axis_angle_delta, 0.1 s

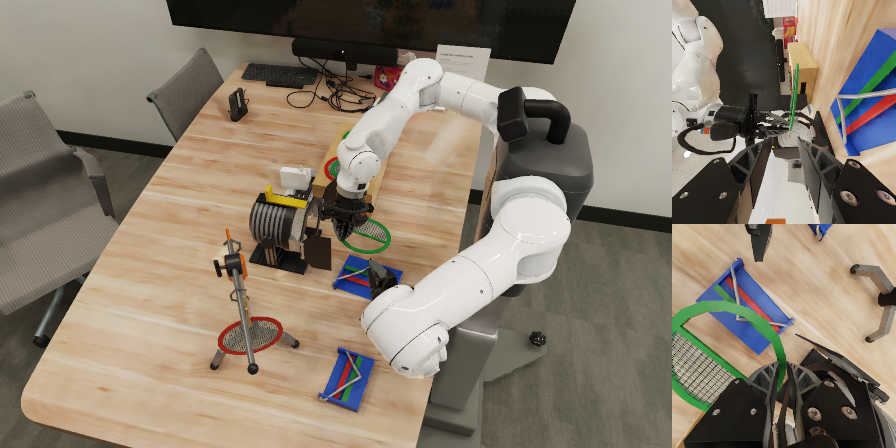R 393 -4 142, 10 13 -99, 78 61 16, 11. L 294 88 143, 60 -80 -1, 5 5 -100, 31. Camera 182 810 1042, 19 -67 -71, -96 -27 0

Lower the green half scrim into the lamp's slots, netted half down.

right position: 0.0 0.0 0.0; rotation: -0.88 0.28 -0.38 0.1; gripper: 0.0
left position: -1.6 -1.4 -1.2; rotation: 0.65 -0.45 -0.61 6.0; gripper: 3.0
